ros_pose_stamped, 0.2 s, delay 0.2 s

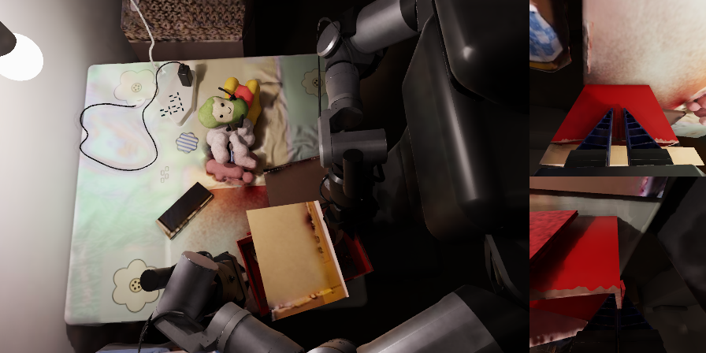R 110 103 91, -13 43 -89, -96 -29 0, 3. L 377 182 89, -26 -8 -96, 30 -95 0, 21. Camera 331 194 956, -2 -28 -96, -100 6 0
right_pose: {position: {x: 0.1099, y: 0.1028, z: 0.0911}, orientation: {x: -0.783, y: 0.578, z: 0.187, w: 0.137}}
right_gripper: {position: 0.0034}
left_pose: {position: {x: 0.3771, y: 0.1819, z: 0.0886}, orientation: {x: 0.979, y: 0.150, z: -0.137, w: 0.021}}
left_gripper: {position: 0.0214}

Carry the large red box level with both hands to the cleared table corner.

right_pose: {position: {x: 0.1147, y: 0.1047, z: 0.0913}, orientation: {x: -0.783, y: 0.576, z: 0.185, w: 0.144}}
right_gripper: {position: 0.0000}
left_pose: {position: {x: 0.3708, y: 0.1803, z: 0.0877}, orientation: {x: 0.979, y: 0.150, z: -0.139, w: 0.021}}
left_gripper: {position: 0.0204}
